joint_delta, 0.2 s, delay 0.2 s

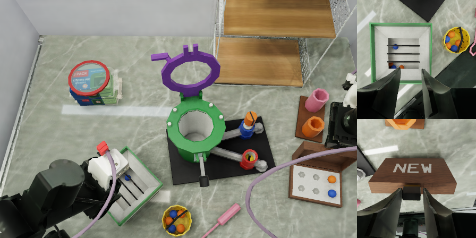R joints -13 92 78 -62 -1 -4, 296 -372 140, 23 -4 -97, -15 -99 0, 32. L joints -44 41 52 -56 0 0, 143 170 204, 51 -49 -71, -68 -73 0, 31. Camera 6 -4 869, 43 5 -90, 5 -100 -3

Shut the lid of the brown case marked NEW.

R500500505500498500492 L500500500500500500499
